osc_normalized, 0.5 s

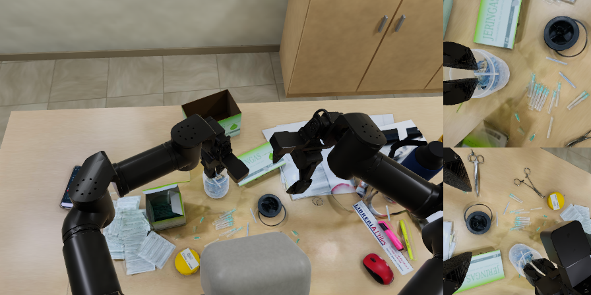R 441 -112 237, -13 36 -93, 94 34 0, 92. L 507 76 120, 0 0 -100, -64 77 0, 12. Camera 2 36 1196, 49 2 -87, 2 -100 -1

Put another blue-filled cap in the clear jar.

[-0.030, 0.040, -0.086, -0.016, -0.012, 0.089, -0.13, 0.001, 0.001, 0.103, 0.000, 0.000, 0.000, 0.75]
